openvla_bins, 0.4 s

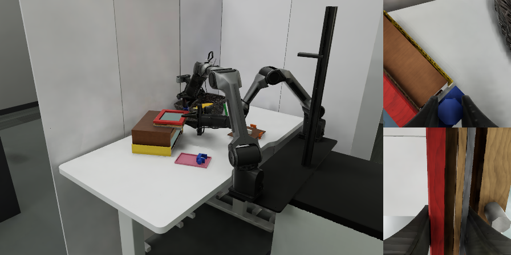R -34 -39 1424, -98 -7 16, 0 92 39, 26. L -25 -111 1501, -31 61 73, 81 -23 54, 18. Camera 636, 1 -92 -38

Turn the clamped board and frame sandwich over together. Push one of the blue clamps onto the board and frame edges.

128 128 128 128 128 128 0 130 134 123 128 131 129 8
